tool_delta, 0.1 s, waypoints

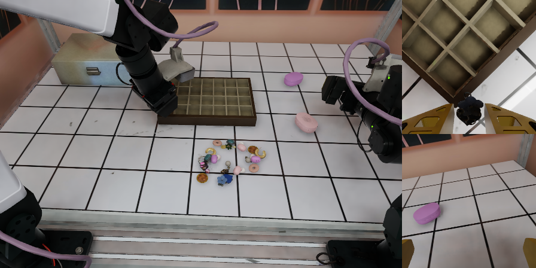R 358 367 501, 14 22 96, 98 11 -17, 93. L -92 401 474, 18 95 25, 67 7 -74, 20. Camera 468, 0 72 69, 100 1 0

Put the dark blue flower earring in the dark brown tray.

R500500500500500500500 L519479504506516474499
